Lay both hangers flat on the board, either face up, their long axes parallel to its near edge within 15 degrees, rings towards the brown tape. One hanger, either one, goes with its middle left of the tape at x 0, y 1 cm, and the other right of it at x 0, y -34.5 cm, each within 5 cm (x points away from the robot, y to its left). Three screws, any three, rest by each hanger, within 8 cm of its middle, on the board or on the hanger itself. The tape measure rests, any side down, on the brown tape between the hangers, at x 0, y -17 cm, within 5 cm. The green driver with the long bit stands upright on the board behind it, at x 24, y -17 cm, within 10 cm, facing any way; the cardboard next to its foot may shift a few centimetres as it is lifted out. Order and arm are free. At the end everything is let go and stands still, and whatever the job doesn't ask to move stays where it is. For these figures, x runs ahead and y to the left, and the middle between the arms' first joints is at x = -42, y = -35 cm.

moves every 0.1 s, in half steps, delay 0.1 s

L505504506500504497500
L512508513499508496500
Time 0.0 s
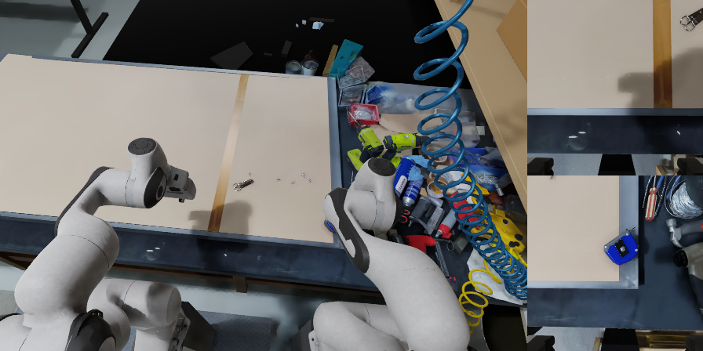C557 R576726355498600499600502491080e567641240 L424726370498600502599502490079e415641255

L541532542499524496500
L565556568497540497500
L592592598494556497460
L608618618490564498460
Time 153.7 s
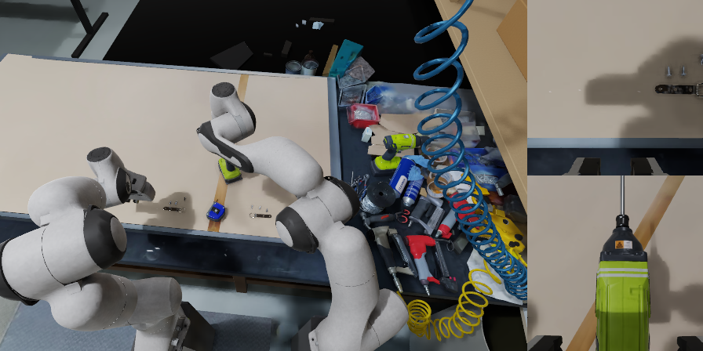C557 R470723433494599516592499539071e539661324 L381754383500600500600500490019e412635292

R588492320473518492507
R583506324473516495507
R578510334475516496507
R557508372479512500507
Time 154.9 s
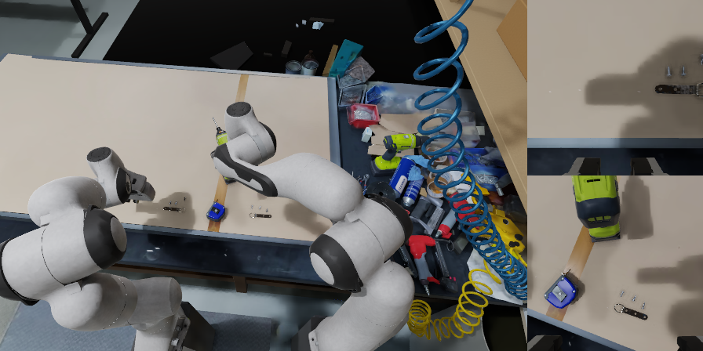C557 R487721400501600502596499527071e551642302 L381754383500600500600500490019e412635292

R496500496496498501507
R497500497497498500507
R499500499497498500507
R500500500497498500507
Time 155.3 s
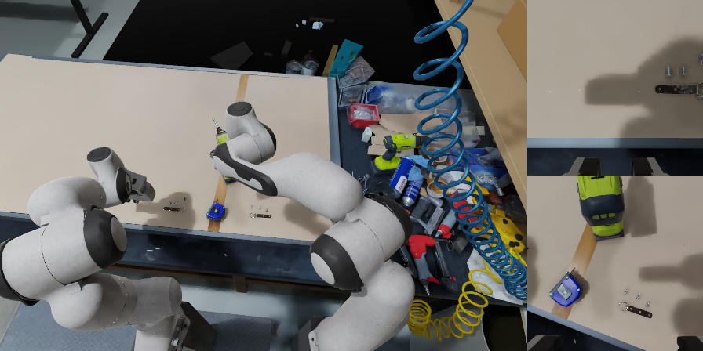C557 R486721399500600500596500527071e551642302 L381754383500600500600500490019e412635292

R501500501499498499507
R500500503500498500507
R498498504500498500507
R498498504500498500507
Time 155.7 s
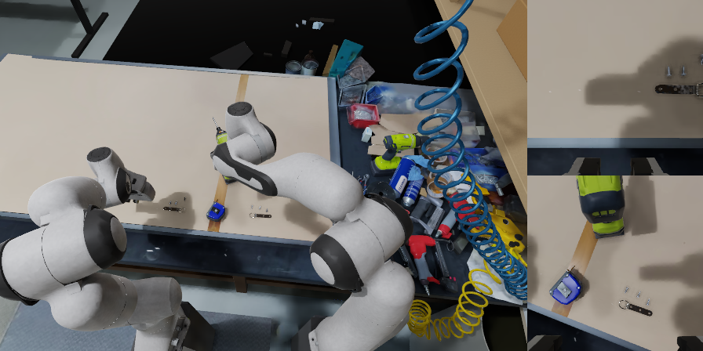C557 R486722399500600500596500527071e551642302 L381754383500600500600500490019e412635292

R498498504500500500507
R498500504500500500507
R498500504500500500507
R500502503500500500507
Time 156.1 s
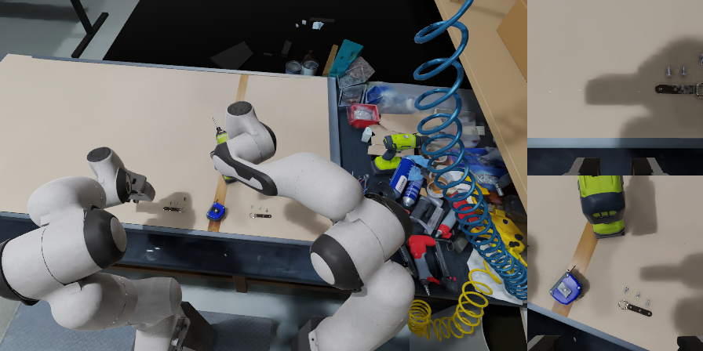C557 R486721400500600500596500528071e551642302 L381754383500600500600500490019e412635292

R500502503500500500507
R500502503500500500507
R499502501500500500507
R499502501500500500507
R499500501500500500507
R500500500500500500507
R500500500500500500507
R500500500500500500507
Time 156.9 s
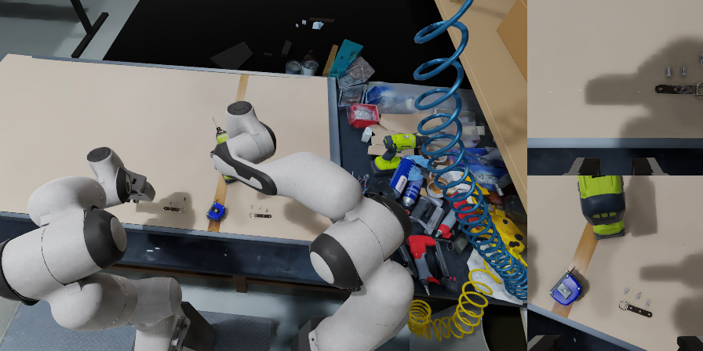C557 R486721400500600500596500528071e551642302 L381754383500600500600500490019e412635292

R500500500500500500507
R500500500500500500507
R500500500500500500507
R500500500500500500507
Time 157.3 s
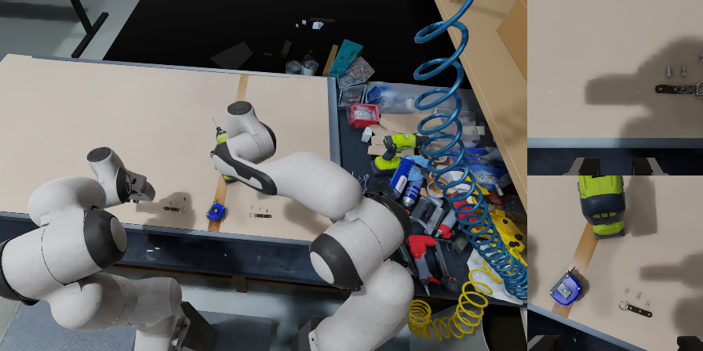C557 R486721400500600500596500528071e551642302 L381754383500600500600500490019e412635292

done
